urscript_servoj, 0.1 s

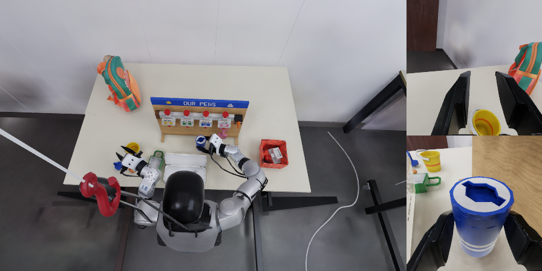R joints -76 -48 105 28 90 -33 34, 361 -22 81, 35 90 -24, 93 -36 1, 50. L joints -14 19 5 -53 -31 38 82, 246 307 210, 54 84 3, 81 -53 26, 27. Camera -107 -45 1069, 46 1 -89, 4 -100 1
servoj([-1.3294, -0.8423, 1.8411, 0.4909, 1.5739, -0.5747, 0.5960]) # right
rq_move(99) # right
servoj([-0.2481, 0.3403, 0.0803, -0.9320, -0.5325, 0.6598, 1.4324]) # left
rq_move(170) # left

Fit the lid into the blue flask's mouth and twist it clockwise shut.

rq_move(229) # right
servoj([-0.3691, 0.1691, 0.1177, -0.9037, -0.4437, 0.7568, 1.5111]) # left
rq_move(171) # left
